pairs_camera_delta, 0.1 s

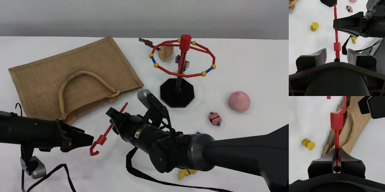R -73 65 624, -56 -17 81, -58 -62 -53, 6. L -148 101 576, 74 22 64, 62 15 -77, 44. Camera 698, -2 -54 -84

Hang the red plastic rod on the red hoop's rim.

R: position x=+3 y=-1 z=+1 rotation rx=+0.7 ry=-0.3 rz=+5.1 grip=-6 | L: position x=+0 y=+0 z=+0 grip=+1
